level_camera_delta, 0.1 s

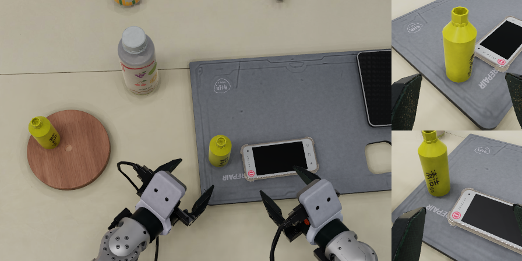R 135 862 200, -55 34 76, 81 1 59, 64. L -5 868 213, 60 35 72, 76 0 -64, 63. Camera 962, 0 95 32, 100 0 0

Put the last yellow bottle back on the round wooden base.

R500500500500500500501 L526523532499500500500
